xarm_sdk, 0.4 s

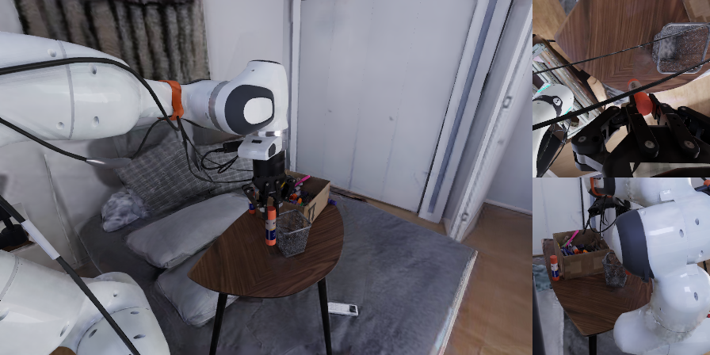R 377 -35 208, -2 -3 -100, 84 -54 0, 27. Camera -76 -338 581, 73 51 -45, 56 -83 -1
arm.set_servo_cartesian([377.3, -34.6, 207.9, -179.9, 2.3, 57.5])
arm.set_gripper_position(258)

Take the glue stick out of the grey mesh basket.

arm.set_servo_cartesian([349.4, -26.2, 102.3, -179.8, 0.0, 58.8])
arm.set_gripper_position(3)
